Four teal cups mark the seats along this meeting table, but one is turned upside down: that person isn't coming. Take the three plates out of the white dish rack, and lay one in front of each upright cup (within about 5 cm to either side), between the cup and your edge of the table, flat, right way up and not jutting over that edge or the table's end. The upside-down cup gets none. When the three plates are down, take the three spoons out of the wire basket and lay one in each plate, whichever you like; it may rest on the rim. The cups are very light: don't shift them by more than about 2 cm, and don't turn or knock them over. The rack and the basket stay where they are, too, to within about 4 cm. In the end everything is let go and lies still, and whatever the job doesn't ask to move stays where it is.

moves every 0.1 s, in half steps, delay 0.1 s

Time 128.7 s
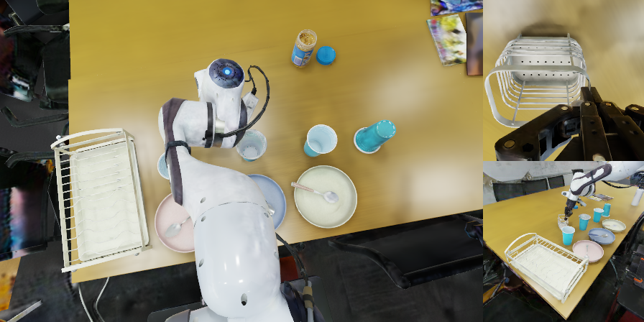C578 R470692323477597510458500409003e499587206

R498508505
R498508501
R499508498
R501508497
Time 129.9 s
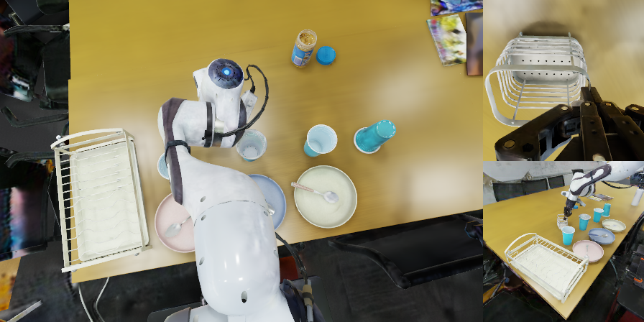C578 R470692324477596512459502409003e499586206

R507496440
R509498440
R509498440
R511498441
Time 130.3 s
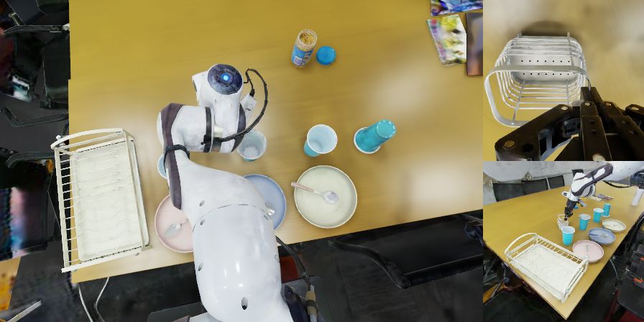C578 R469692321477596512459502409003e499584204

R511500441494502500497
R510502444494502500497
R510506448494502502497
R511506452
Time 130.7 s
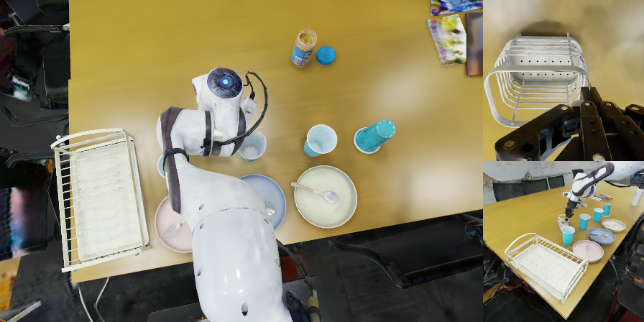C578 R469692319477597512459502409003e499583203

R510506454494502502497
R510506454494502502497
R510506454494502500497
R510506454494502500497
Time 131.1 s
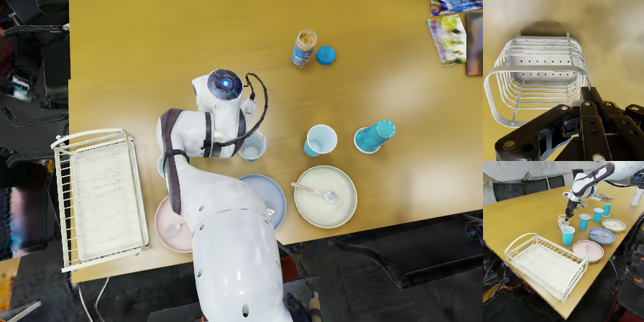C578 R469692319477596513459502409003e500582203

R510506454494502500497
R508506457494502502497
R507506464494502502497
R503506472
